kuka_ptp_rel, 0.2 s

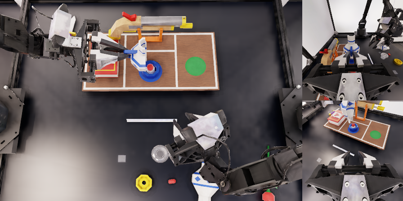R joints 28 18 31 -66 64 135, -8 -79 76, 72 38 -58, 46 -89 -1, 32. L joints 39 8 55 47 -60 -20, 148 69 146, -2 -98 -17, -100 2 0, 8. Camera -131 -2 693, 27 1 -96, 0 -100 -1

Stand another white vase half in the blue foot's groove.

R: GRIP(32.0)
L: PTP_REL {A1 -0.38, A2 1.25, A3 -0.40, A4 -0.72, A5 -0.45, A6 0.81}
L: GRIP(0.0)
